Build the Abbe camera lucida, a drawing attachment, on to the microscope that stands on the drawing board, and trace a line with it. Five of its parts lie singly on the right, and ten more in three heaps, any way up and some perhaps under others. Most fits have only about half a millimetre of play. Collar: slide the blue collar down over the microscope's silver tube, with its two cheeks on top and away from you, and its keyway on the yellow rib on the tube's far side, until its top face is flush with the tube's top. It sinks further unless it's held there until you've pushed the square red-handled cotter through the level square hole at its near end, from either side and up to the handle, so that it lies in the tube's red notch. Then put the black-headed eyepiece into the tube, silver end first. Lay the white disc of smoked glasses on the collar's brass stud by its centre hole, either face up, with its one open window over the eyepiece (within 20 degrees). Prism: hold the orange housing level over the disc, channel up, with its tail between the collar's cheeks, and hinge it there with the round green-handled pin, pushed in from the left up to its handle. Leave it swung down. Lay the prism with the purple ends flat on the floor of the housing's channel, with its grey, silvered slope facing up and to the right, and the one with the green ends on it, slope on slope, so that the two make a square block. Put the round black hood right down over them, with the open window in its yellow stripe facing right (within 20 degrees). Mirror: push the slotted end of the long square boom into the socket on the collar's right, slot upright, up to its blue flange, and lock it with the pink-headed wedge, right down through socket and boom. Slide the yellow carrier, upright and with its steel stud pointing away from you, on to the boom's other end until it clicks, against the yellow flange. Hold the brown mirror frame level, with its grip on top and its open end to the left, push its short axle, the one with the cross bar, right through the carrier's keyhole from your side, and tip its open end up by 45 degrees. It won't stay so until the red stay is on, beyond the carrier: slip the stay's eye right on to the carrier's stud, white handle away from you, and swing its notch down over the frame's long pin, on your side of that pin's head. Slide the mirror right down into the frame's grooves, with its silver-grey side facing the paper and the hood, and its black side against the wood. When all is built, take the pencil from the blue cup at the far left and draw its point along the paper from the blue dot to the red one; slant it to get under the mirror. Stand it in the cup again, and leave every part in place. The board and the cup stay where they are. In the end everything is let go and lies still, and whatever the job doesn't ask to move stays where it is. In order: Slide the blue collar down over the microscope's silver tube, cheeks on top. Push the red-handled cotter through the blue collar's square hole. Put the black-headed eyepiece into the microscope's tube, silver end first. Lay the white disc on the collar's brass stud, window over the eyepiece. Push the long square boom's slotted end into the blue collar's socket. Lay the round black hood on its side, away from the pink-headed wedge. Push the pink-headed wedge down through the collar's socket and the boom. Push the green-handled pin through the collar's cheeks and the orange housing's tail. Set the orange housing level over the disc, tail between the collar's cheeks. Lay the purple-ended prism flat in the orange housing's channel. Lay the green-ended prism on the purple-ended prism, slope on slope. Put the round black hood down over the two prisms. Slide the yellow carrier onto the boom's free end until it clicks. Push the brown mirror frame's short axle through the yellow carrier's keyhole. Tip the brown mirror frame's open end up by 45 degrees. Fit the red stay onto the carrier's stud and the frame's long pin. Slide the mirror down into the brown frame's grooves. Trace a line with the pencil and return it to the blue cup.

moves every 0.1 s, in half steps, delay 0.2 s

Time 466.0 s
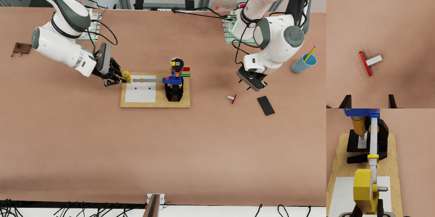C570 R458677351564577500498502400022e346569422 L605697354499600500435499576051e599561450

R514498497499494497490
R514498497499494497490
R516498498
R517498497
R518498498
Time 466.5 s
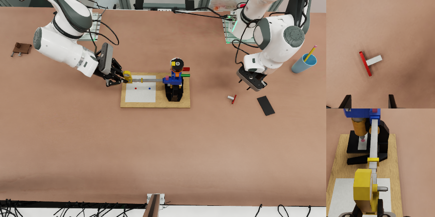C570 R460678351564577500499501400022e347569422 L605697354499600500435499576051e599561450

R518498498
R520498499
R514498500
R512500500
R508500498
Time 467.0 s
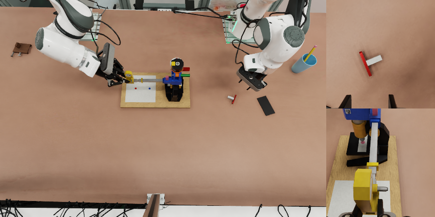C570 R462677350564577501500501400022e348569421 L605697354499600500435499576051e599561450

R507500497
R507500497
R506500499
R504500501
hold
hold
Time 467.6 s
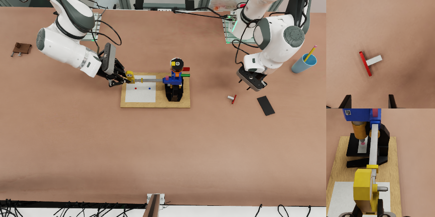C570 R463677350564577501500501400022e349569420 L605697354499600500435499576051e599561450

hold
hold
hold
hold
hold
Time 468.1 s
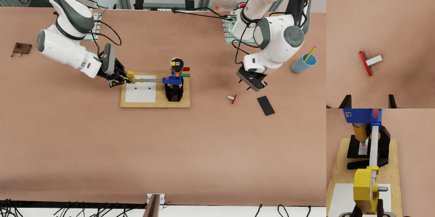C570 R463677350565576502501501400022e348570419 L605697354499600500435499576051e599561450

hold
R502498501
R504500501
R509500501498502499490
R514500500
R517500499
R518500498
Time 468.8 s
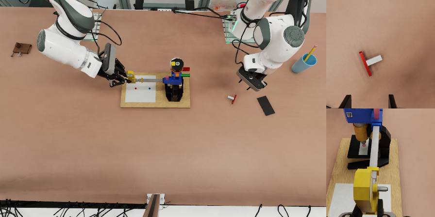C570 R464677351565576502501501400022e348570419 L605697354499600500435499576051e599561450

R521500497
R523500498
R526500498498504499490
R526500500
R524500499
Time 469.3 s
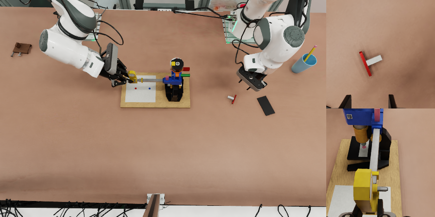C570 R466677350565576502502500400022e349571418 L605697354499600500435499576051e599561450

R523500498
R522500500
R522500500
R525500502
R522500503
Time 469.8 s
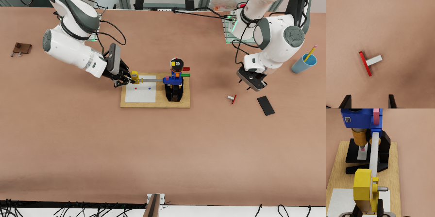C570 R468677350565576501502500400022e351571417 L605697354499600500435499576051e599561450

R519500503
R515500503
R512500503
R511500502
R511500502
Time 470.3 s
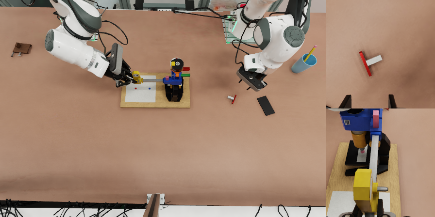C570 R470677350565576501502500400022e352571417 L605697354499600500435499576051e599561450

R508500503
R506500502
R505500503
R505500503
R505500503
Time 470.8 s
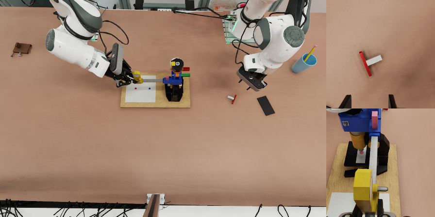C570 R471677350565576500501500400022e352571416 L605697354499600500435499576051e599561450

R505500503
R505500503
R505500503
R505500503
R505500503
R505500503
R503500502 L498504499500492500480
R501500503 L497506498501484498480
R501500503500500500514 L495508497501472498481
R501500503500500500511 L492512495503462499500
R501500503500500500511 L491512492503454499500
R499500502500500500506 L492512487503448499500
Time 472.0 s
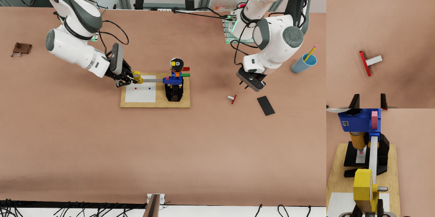C570 R471677350565576500501500400024e352571416 L605697355499600500430499571030e598561449

R489494498 L488508482501446498500
R480488494 L487508480501446498500
R466474494 L484508480501446498500
R451460494 L484508480501444498500
R428448496 L485506478502446501500
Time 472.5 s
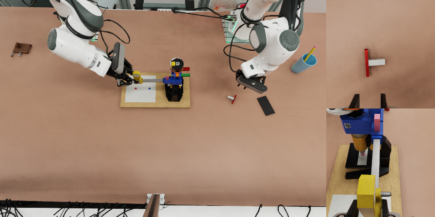C570 R472677351566575501501500400033e352571417 L603701355499600501412498547030e593564448

R412444499 L485506478502448501500
R417458503 L487504480502460501500
R408468504500498507500 L487502480502462501500
R404476508499496509500 L487502480500462500500
R400480511498494511500 L485502478500462500500
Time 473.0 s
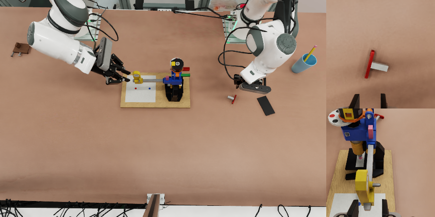C570 R463666347568573499499500400033e344569423 L602703354499600502402499520030e587567447

R392482511498494511500 L484504480502462501500
R388486510500494512500 L484506480502462501500
R387488512501494510500 L487506480502462501500
R416498514501494510500 L489502481499472502500
R419498518500494507500 L487502480499472502500
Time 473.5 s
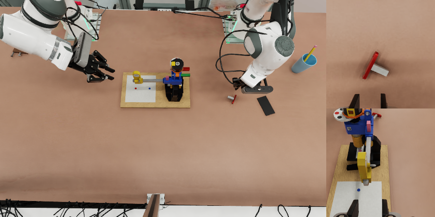C570 R448658345568573498498499400033e336567433 L601704353499600502400499498030e583569447

R418496523501494506500 L486502481501468503500
R407492525502494504500 L484504480501464503500
R424494524503492502500 L486502481502472501500
R420492527504492501500 L487502480502472501500
R419492528503492499500 L485504478501468503500
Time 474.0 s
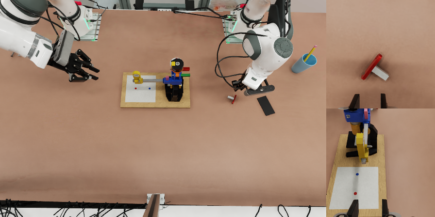C570 R433655344565576497497498400033e331566441 L601706353499600502402499481030e581572446

R408488528504492501500 L485504478501464503500
R428492529503492499500 L486502481501472503500
R423492530504494501500 L486504481502470501500
R420492531504496501500 L484504480502466501500
R414494532506498502500 L484506480501464503500
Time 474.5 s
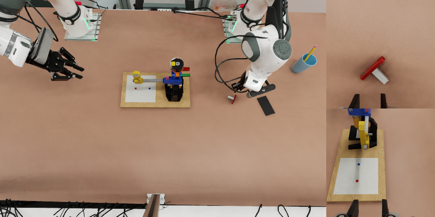C570 R419652344566575497497499400033e324568448 L600707352499600503406500466030e578574446

R406494534511504502500 L485508478501460503500
R402494536513510502500 L485510478502454501500
R425496534513508502500 L486506481502462501500
R430498538519518500500 L485508478502460501500
R433502540524526499500 L484508480501456503500
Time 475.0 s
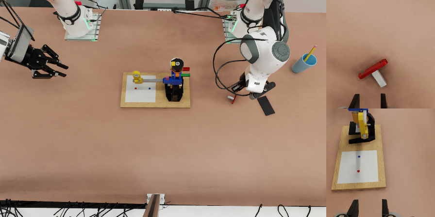C570 R403649344566575496492501400033e319569456 L599709352498600503416500446030e576576445

R429504542531534501500 L484512480501450503500
R425506544533538500500 L484512480502446501500
R426506547534540499500 L484512480502448501500
R429508549534542496500 L485512478502450501500
R433508551533542493500 L487510480502456501500
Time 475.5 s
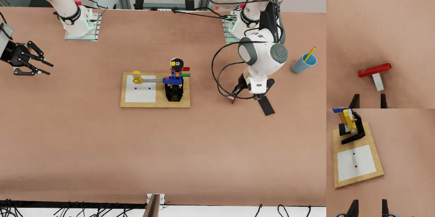C570 R389647345566575491472513405033e318570465 L598711351498600503433501425030e573579444

R436508554534542491500 L487508480501460503500
R439508556534542489500 L489504481501472503500
R441508557535542487500 L488500482501482503500
R444508556535542487500 L487498484501490503500
R445508557533542486500 L485498483499492504500
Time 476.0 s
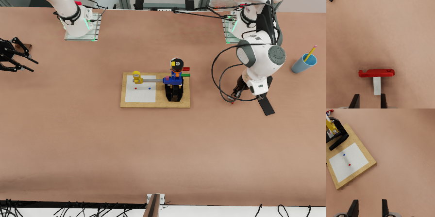C570 R374647349564575484446529421033e320569476 L598713350498600503451502413030e570582444

R468508548527530489500 L485498483499494504500
R475510548525526488500 L487498484499494504500
R481512547525526488500 L490498486501494503500
R482512546523524487500 L492498490
R491512542519518489500 L496498495
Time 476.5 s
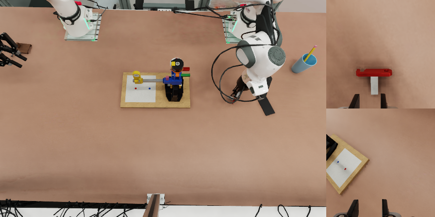C570 R362646353563575479431541440033e322570484 L597713349497600503454501411030e570582443

R494510542517514489500
R498510539517514489500
R500510540517512489500
R501510539517512489500
R501510539514512490500
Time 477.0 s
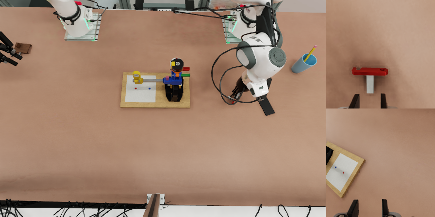C570 R356647355562574476426547452033e324570488 L596713348496600503455501411030e570583443

R501508539514510490500
R504508538514510490500
R507508536512508489500
R514508533511504491500
R518510531510502492500e519492508
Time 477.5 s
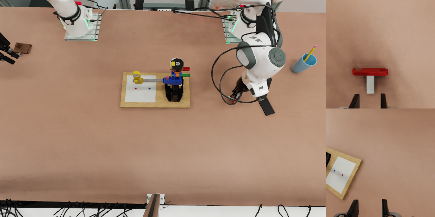C570 R353647357562574474423550460033e325570490 L596713348496600503455501411030e570583443

R521508530510500492500
R519510529510500492500
R517512528509498494500
R512512522508500496500
R507510514
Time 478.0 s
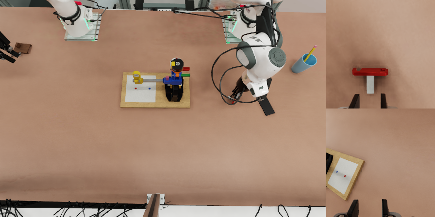C570 R354647358563573475424552462033e326570491 L596713348496600503455501411030e570583443

R501506506
R500504500
R498504496
R498504496
R496504495
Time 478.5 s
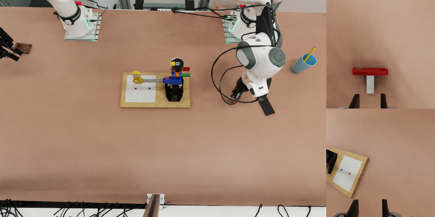C570 R355648361565572476425555463033e327569493 L596713348496600503455501411030e570583443

R496502495
R496500495
R496498495
R496496495
R496496495
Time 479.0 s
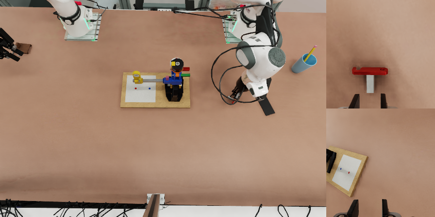C570 R355649361564573477425555464033e328569492 L596713348496600503455501411030e570583443

R498498496
hold
hold
hold
R481502511508512496500
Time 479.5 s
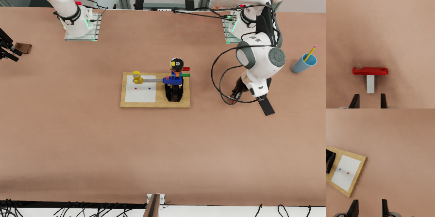C570 R355648361564573476424554463033e328569492 L596713348496600503455501411030e570583443

R460504521514526493500
R440506533521538490500
R430508540523546487500
R434510545525548483500
R441512550525548483500
R449516552525548480500
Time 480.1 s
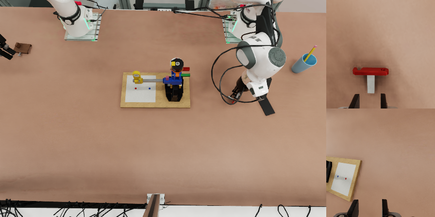C570 R345649363563573472422560482033e331568495 L596713348496600503455501411030e570583443

R451516552525548480500
R455516554523548479500
R455516554523548479500
R458516554522546478500
R459516555522546478500
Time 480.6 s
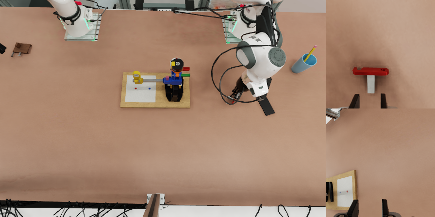C570 R332651371560571464428568514033e338568501 L596713348496600503455501411030e570583443

R461518556520546477500
R461520556521548475500
R463522557519548474500
R464524558519548474500
R464526558519548474500
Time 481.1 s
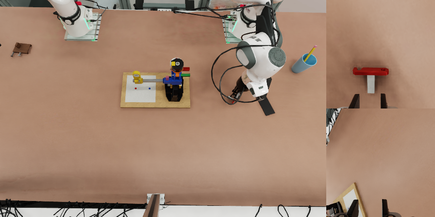C570 R322654380557569455445572542033e345568506 L596713348496600503455501411030e570583443

R464526558518546473500
R467528557518546473500
R467532557518546473500
R470534560516546472500
R472536558516548472500
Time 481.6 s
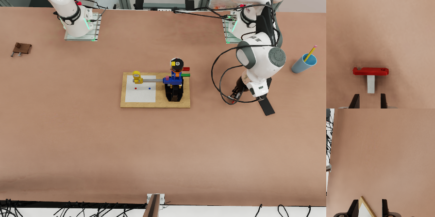C570 R312658391552566446471573562033e352568509 L596713348496600503455501411030e570583443

R473538559516548472500e540494500
R473540556514548471500e538492496
R473542556514548471500
R471546555514548471500
R474548555514548471500
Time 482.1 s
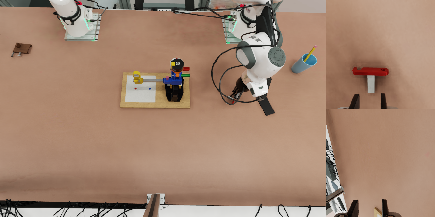C570 R304663402546563438503569572033e358567509 L596713348496600503455501411030e570583443

R475550553513548470500
R478552552511548469500
R478552552511548469500
R479554551511548469500
R480554552508548469500
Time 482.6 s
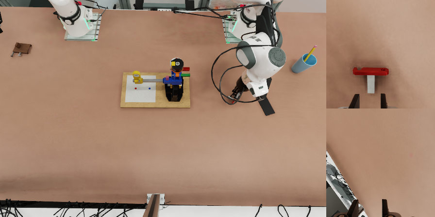C570 R297670412538560430535561571033e361565507 L596713348496600503455501411030e570583443

R481556550508546469500
R484558549506546468500
R484560547505546467500
R486562543506546466500e473494482
R486564539504546464500e467496485
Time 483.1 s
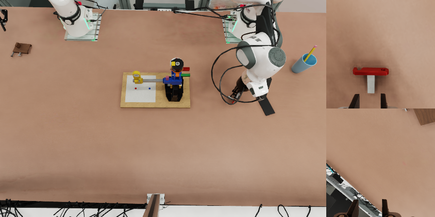C570 R291679423527557422564550558033e360564505 L596713348496600503455501411030e570583443

R489568536506544466500
R488572533504542464500
R488572533504542464500
R487570527500542464500
R484568525498542463500
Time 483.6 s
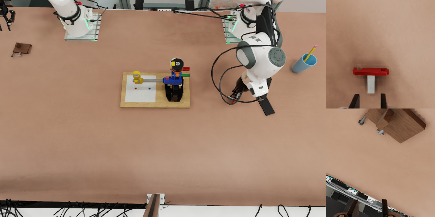C570 R286689433513554417587535536033e355564503 L596713348497600503455501411030e570583443

R481566518495542463500
R479562510493540467500
R483546496490532475500
R488540490488528478500
R490536486487526480500
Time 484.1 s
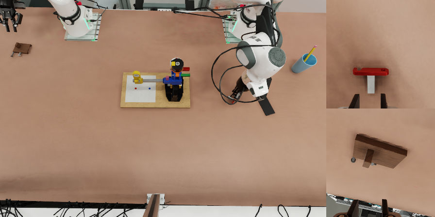C570 R281701442501555416598517512033e349567506 L596713348497600503455501411030e570583443

R491534485489524481500
R494532484489520481500
R497526479491514485500
R497524479490512486500
R499524480492512487500
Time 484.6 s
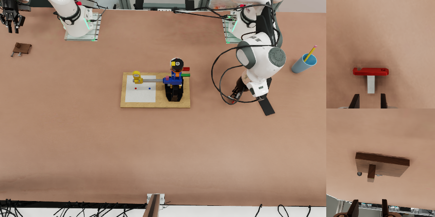C570 R279706444493553415600509498033e347572512 L596713348497600503455501411030e570583443

R498526482492512487500
R499528483493514486500
R502524479492510487500
R504520476492508490500
R505516474494504491500
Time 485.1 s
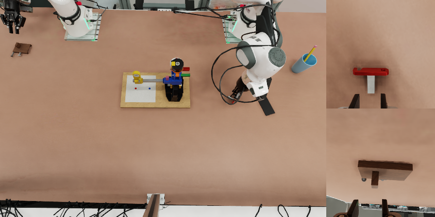C570 R277709446490552415599505491033e346574515 L596713348497600503455501411030e570583443

R506514473494502491500
R508512474494502491500
R508512474493502493500
R507512478494502494500
R507510483
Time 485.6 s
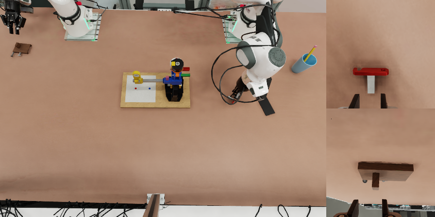C570 R277710445490551415599502489033e346575516 L596713348497600503455501411030e570583443

R504506491
R504502498
R503500502
R504498505
R503498507
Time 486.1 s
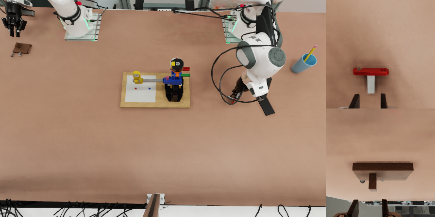C570 R277711442489549413599500487033e345579520 L596713348497600503455501411030e570583443

R503498507
R504498505
R504498505
R504498505
R504498505
R502498504
R503496502
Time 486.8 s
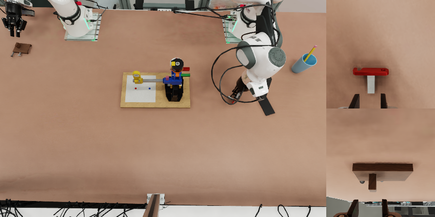C570 R278711442490549414599500488033e345579520 L596713348497600503455501411030e570583443

R503496499
R503496499
R504498498
R506498499
R505498496
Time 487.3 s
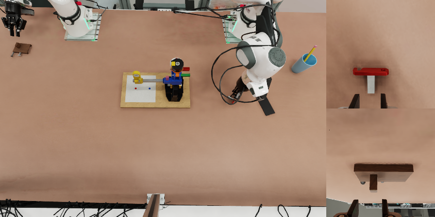C570 R277711443490550414599500488033e345578519 L596713348497600503455501411030e570583443

R505498496
R504498498
hold
hold
hold
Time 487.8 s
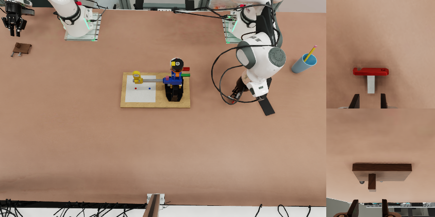C570 R278711443490550414599500488033e345578519 L596713348497600503455501411030e570583443

hold
R498506492 L499510502
R498510484 L499518502498502499500
R496516473 L498532503
R493524464 L498542503497502498500
R489528459 L497548501
R484530456 L499546497
R482526462 L503538492
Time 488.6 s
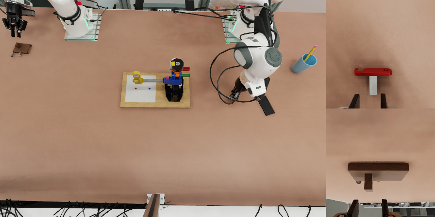C570 R279712441491550414599499489033e344578519 L596716350498600503454502411030e569583443

R483524467 L504534491
R483524472 L502530487
R482524473 L499530487
R482522476 L497528486
R482524476 L495528485
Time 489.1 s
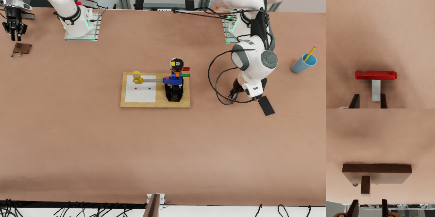C570 R279714436492551414600500491033e341582521 L597721351499600503455502411030e568585441

R482524476 L497530483
R484524477 L497526483
R483522482 L496522481
R484520485 L496518481
R483518489 L496518481
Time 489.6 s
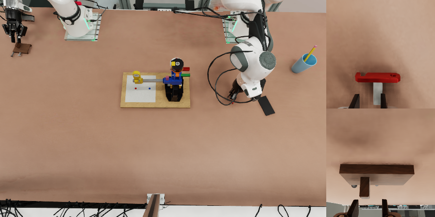C570 R279715434492550414600500491033e340584522 L597723352499600503455502411030e568586440

R482518491 L496518481
R484518492 L496518481
R484518492 L497518483
R485514490 L496518488
R486510493 L498516489
